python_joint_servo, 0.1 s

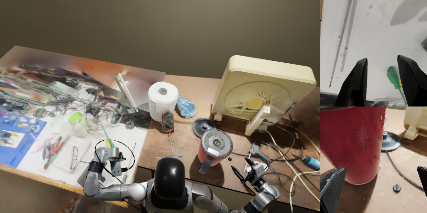R joints 30 -52 -76 -4 45 40 86, 159 -346 149, 82 50 -27, 50 -86 -6, 82. L joints 88 98 101 -11 -2 -71 -81, 164 276 69, 14 6 -99, -23 97 3, 31. Camera -141 33 1043, 57 3 -82, 6 -100 0
right.servo_j([0.516, -0.914, -1.332, -0.066, 0.780, 0.690, 1.499])
right.gripper.move(0.082)
left.servo_j([1.529, 1.703, 1.769, -0.184, -0.031, -1.233, -1.405])
left.gripper.move(0.031)

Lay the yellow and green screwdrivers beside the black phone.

left.servo_j([1.587, 1.867, 1.838, 0.182, 0.096, -1.174, -1.318])
